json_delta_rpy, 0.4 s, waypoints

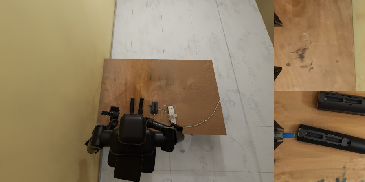R 176 -59 86, 24 1 -97, 6 -100 0, 9. L 211 259 95, 3 29 -96, 100 -9 0, 69. Camera 66 -30 1509, 30 1 -95, 2 -100 -1

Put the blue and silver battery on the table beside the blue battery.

{"right": {"position": {"x": -43.5, "y": -30.9, "z": -11.0}, "rotation": {"roll": 0.5, "pitch": -2.2, "yaw": 0.2}, "grip": 0.00}, "left": {"position": {"x": -0.2, "y": 0.0, "z": -0.1}, "rotation": {"roll": 0.0, "pitch": -0.1, "yaw": -0.1}, "grip": 0.67}}
